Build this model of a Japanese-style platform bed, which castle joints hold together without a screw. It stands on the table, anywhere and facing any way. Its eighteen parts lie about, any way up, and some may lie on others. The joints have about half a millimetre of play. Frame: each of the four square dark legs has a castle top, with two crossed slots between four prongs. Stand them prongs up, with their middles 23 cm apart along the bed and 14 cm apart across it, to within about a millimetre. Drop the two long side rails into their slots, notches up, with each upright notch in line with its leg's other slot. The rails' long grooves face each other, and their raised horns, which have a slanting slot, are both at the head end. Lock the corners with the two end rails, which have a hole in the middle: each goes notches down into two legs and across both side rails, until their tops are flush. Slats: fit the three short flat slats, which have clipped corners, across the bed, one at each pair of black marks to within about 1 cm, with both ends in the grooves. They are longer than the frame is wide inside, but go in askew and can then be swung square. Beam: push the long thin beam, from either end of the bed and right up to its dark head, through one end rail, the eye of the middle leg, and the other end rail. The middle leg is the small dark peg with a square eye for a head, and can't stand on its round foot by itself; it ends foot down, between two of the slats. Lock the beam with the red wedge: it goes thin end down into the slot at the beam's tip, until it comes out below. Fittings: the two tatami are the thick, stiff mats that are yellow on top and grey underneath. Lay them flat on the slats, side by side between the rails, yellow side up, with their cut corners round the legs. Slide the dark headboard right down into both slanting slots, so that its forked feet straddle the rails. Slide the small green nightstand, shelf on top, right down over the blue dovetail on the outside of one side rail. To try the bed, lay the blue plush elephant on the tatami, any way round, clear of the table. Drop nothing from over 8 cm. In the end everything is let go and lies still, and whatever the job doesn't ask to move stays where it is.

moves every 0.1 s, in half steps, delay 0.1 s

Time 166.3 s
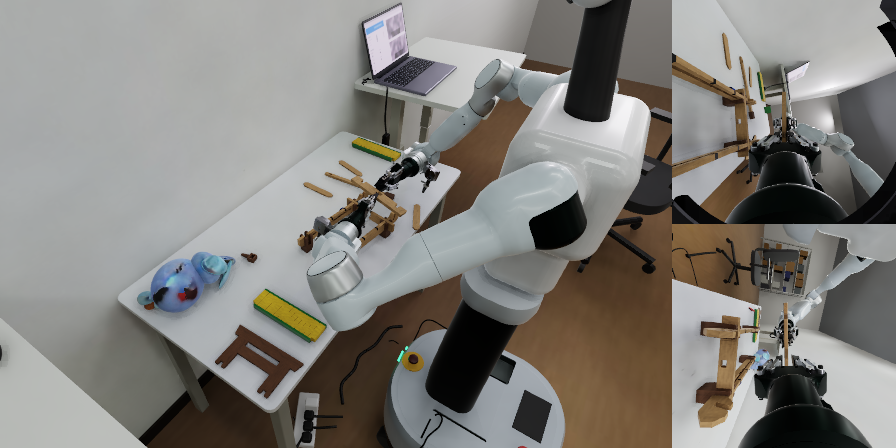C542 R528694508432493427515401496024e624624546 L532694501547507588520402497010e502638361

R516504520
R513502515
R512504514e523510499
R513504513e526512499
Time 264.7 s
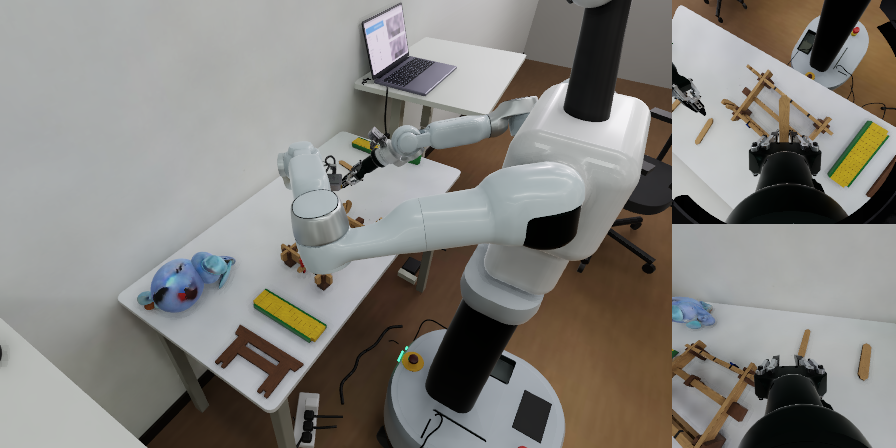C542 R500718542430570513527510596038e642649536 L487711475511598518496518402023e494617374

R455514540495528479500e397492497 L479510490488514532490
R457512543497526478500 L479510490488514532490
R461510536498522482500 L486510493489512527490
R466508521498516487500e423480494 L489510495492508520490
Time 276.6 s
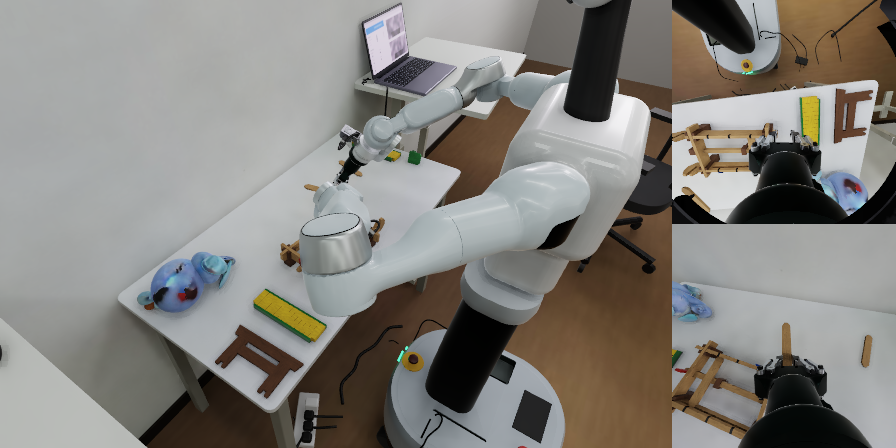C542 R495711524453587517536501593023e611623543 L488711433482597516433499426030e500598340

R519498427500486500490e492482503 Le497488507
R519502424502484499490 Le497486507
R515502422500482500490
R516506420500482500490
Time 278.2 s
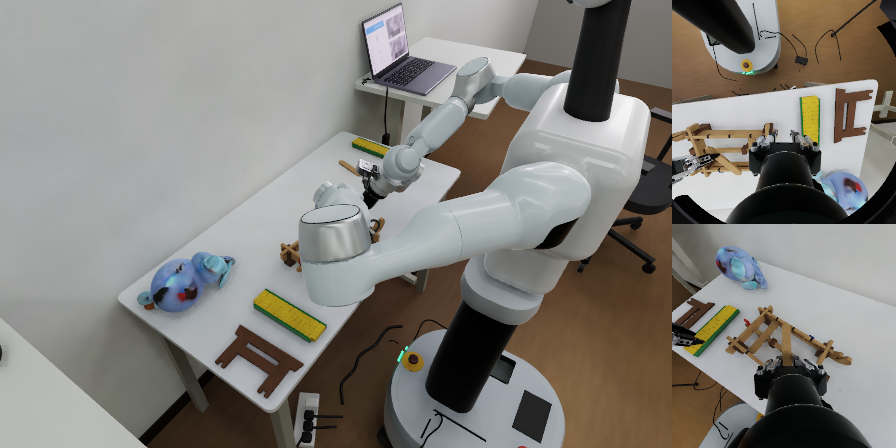C542 R504718484450587503508501600023e604623541 L488711433482597516432499426030e499596341

R501512490
R502512489500498500490
R503508493
R502504496
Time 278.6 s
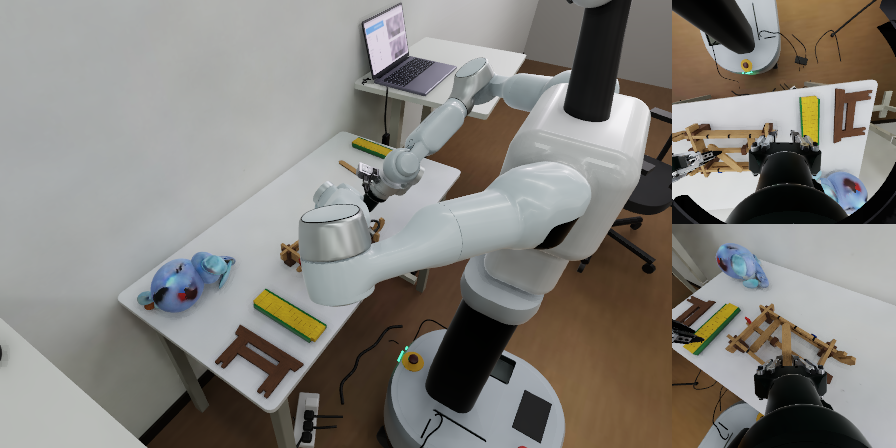C542 R504720483450587503507501600023e603623540 L488711433482597516433499426030e499595341

hold
hold
R500514500
R500524500
R502530499
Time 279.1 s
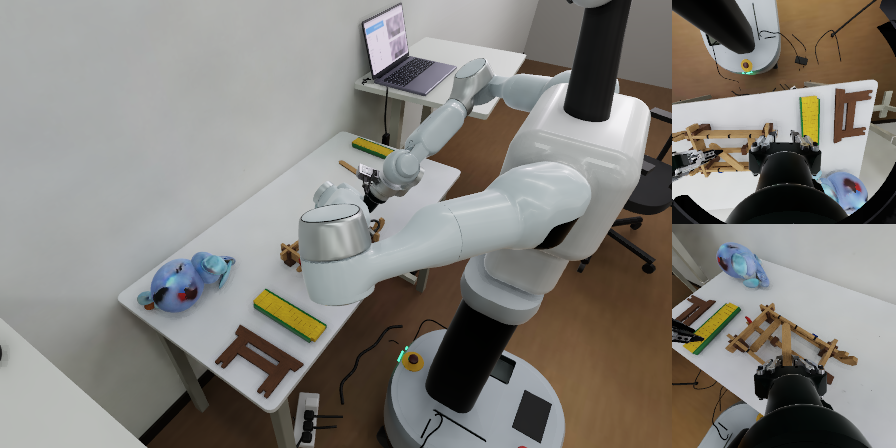C542 R504721483450587502507501600023e603624540 L488711433482597516432499426030e499595341

R502526496
R501518494502508499490
R500510493502516499490
R496506483500520500490
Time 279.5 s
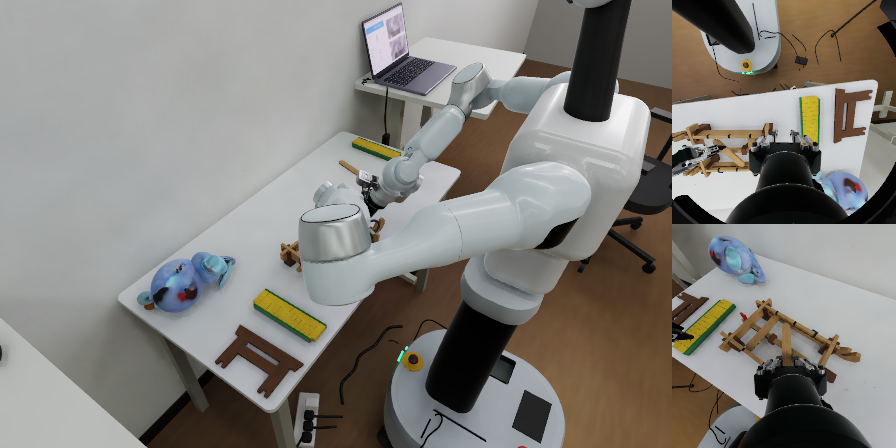C542 R504725483450587505510500600023e602626539 L488711433482597516432499426030e499595341

R493504483498520501490
R496504483497514499490
R498502489497510499490
R498498494500510500490
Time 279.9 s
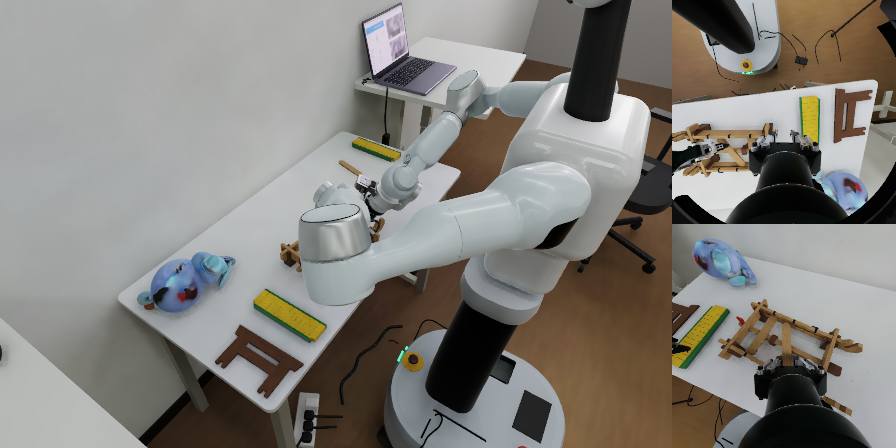C542 R503726481451587511523501597023e598630535 L488711433482597516432499426030e499595341

R498498494500508500490
R496500491500508500490
R497500495500508500490
R497500492499508498490
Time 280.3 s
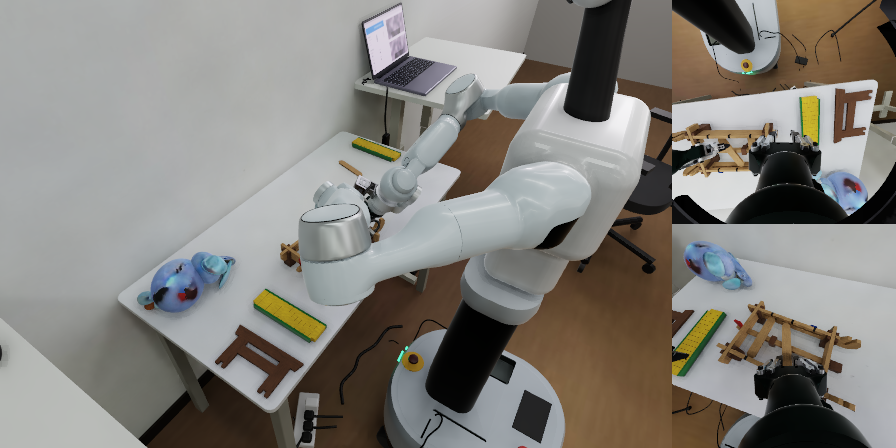C542 R503726480452587515529500596023e597632533 L488711433482597516432499426030e499595341

R497500495500510500490
R496498493498512501490e496520486
R498500489498510501490e496520486
R497502492500510500490
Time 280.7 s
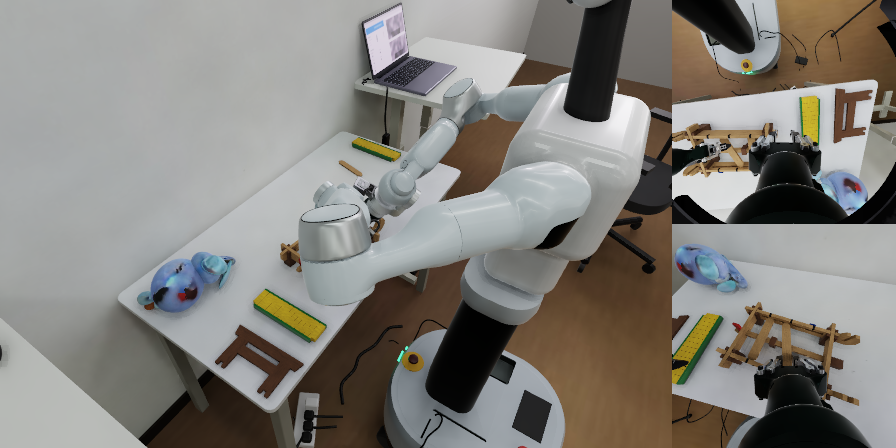C542 R503726480453587518536500593023e595634531 L488711433482597516432499426030e499595341

R497502492500510500490
R496500491499512498490
R497500492499512498490
R497500492498506501490
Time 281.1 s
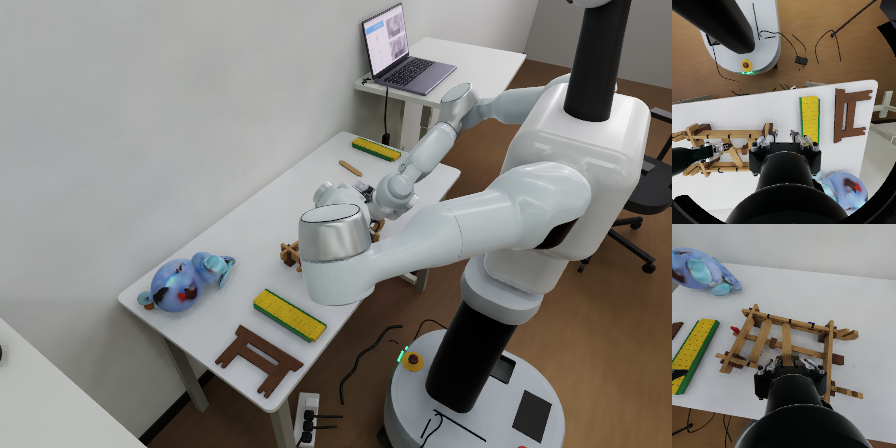C542 R502726479455587522544500590023e593637529 L488711433482597516432499426030e499595341

R499502496
hold
hold
hold
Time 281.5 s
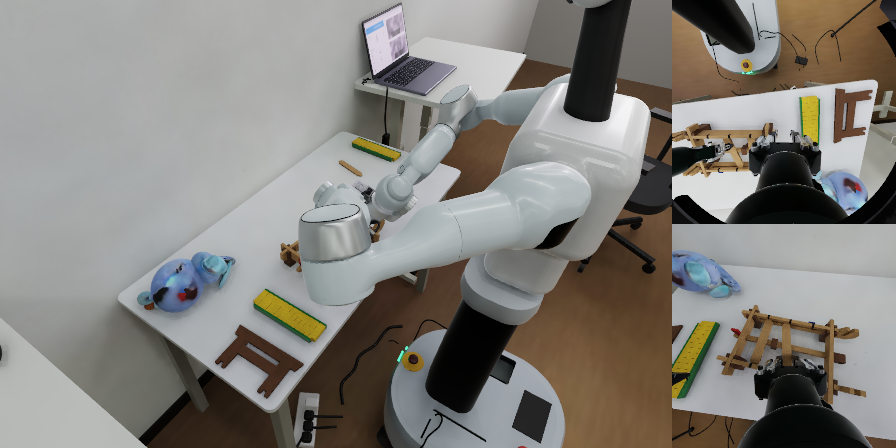C542 R502726478455586522545501589023e592638528 L488711433482597516432499426030e499595341

R501500497499508498490
R498500494499514498490
R495500489500516500490
R495500489500516500490
R493500490500516500490
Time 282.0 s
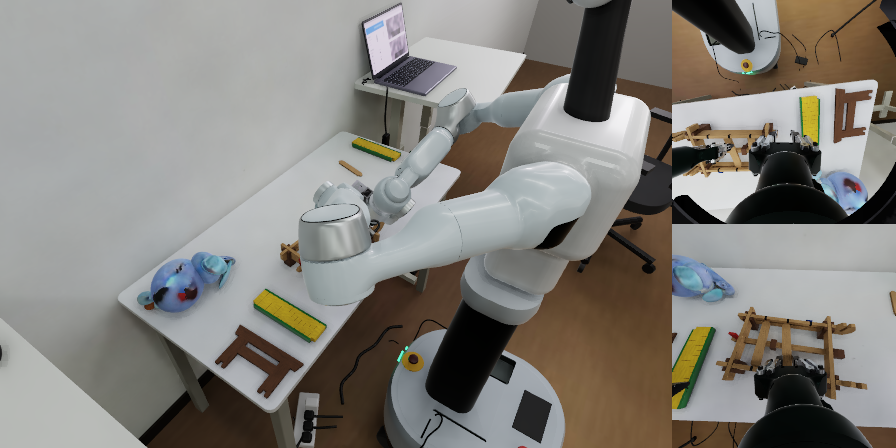C542 R501726478457587526553501585023e590639525 L488711433482597516432499426030e499595341

R492500488500516500490e468494478
R492500488500516500490e466490477
R493500490502516499490
R496500493502508499490
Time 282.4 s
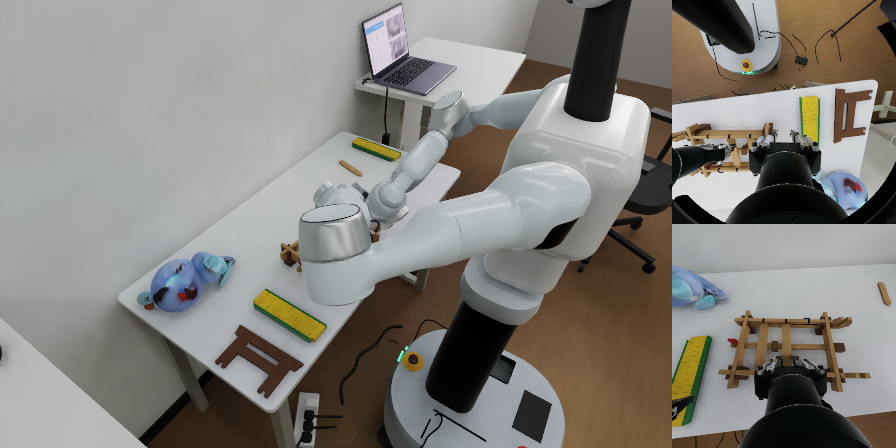C542 R500726477461587531564501577023e586639521 L488711433482597516432499426030e499595341

R497500492
R501500497500500500514
R501500497500500500514
R501500497500500500512
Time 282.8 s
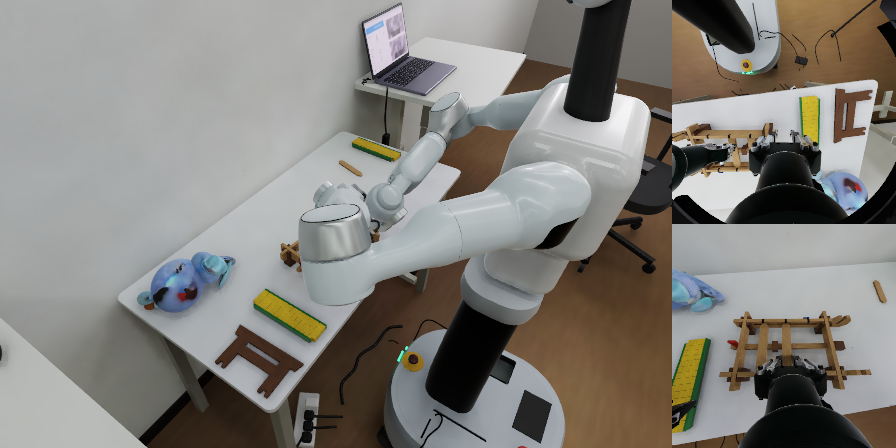C542 R500726476462587532565500576028e584640520 L488711433482597516432499426030e499595341

hold
hold
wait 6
R508464497
R516428494
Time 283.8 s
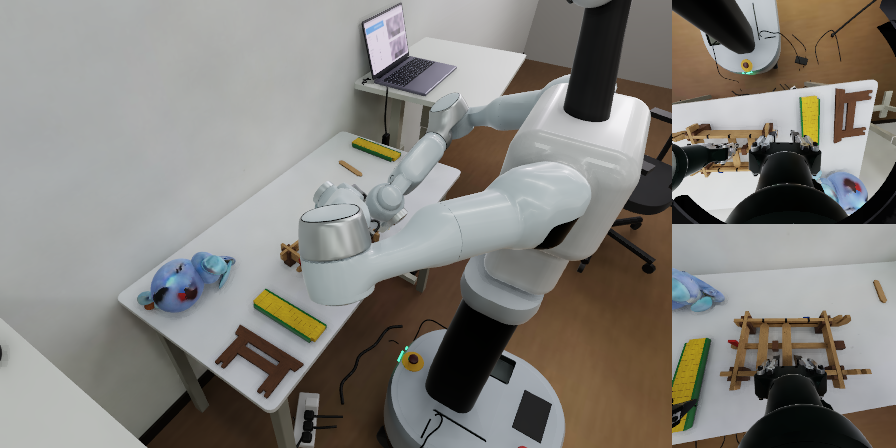C542 R501726476462587533565500576035e584639520 L488711433482597516432499426030e499595341

R511430524498500501506
R507452558499502503506e520446547
R512470576501506502505e525442551
R509478581
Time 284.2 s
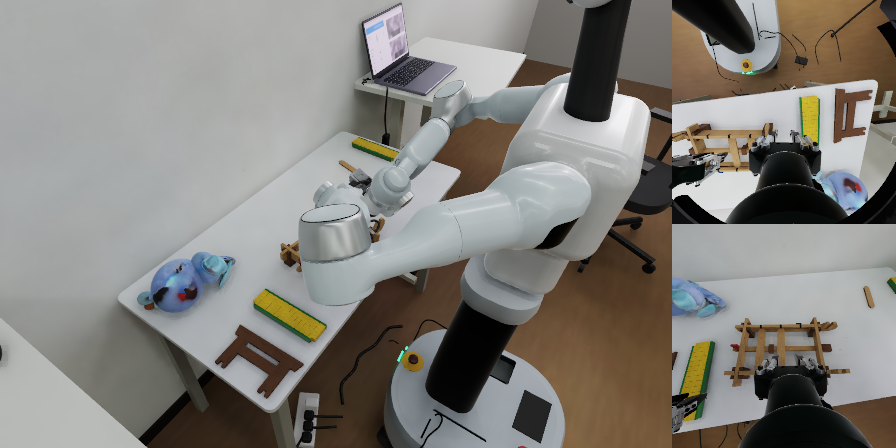C542 R504715480463587532566501575040e587632526 L488711433482597516433499426030e499595341

R507486582
R512492586500506500500
R510494561e521462527
R509494559e520458525
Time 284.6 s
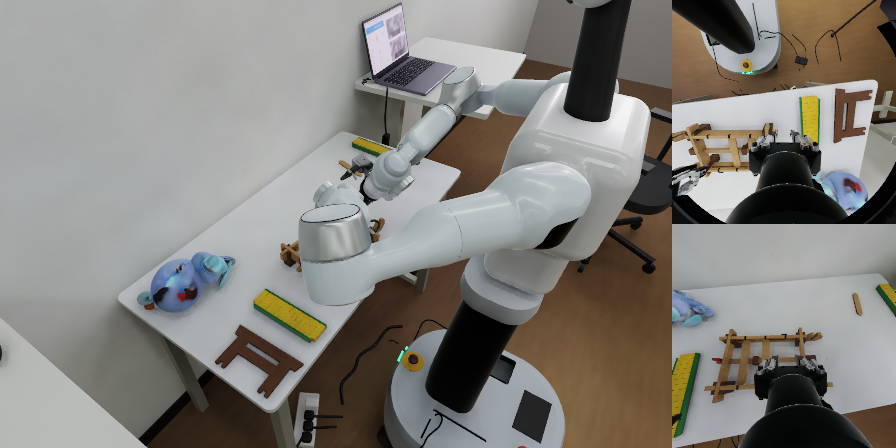C542 R506713494463587533567501574041e593626534 L488711433482597516433499426030e499595341

R506490570
R510490587502504499500
R509494559
R509494559501506502500
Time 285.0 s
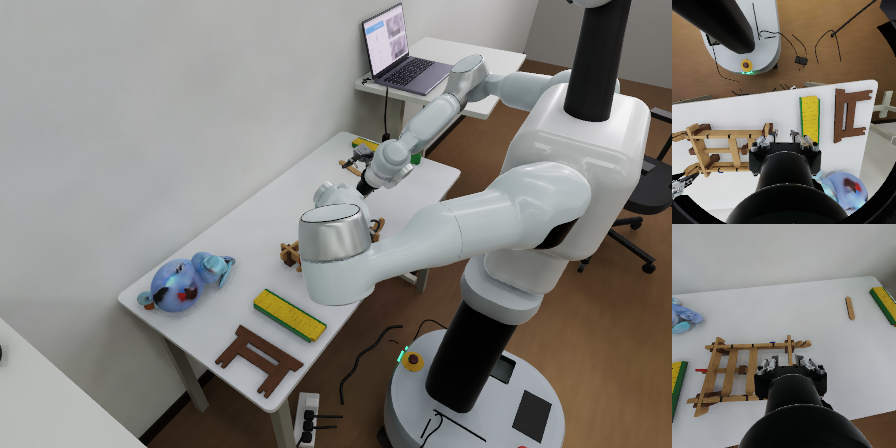C542 R507712505463587533568500574041e599620539 L488711433482597516433499426030e499595341

R509494567
R512494586500506500500e541472525
R508494562e526476517
R507494565
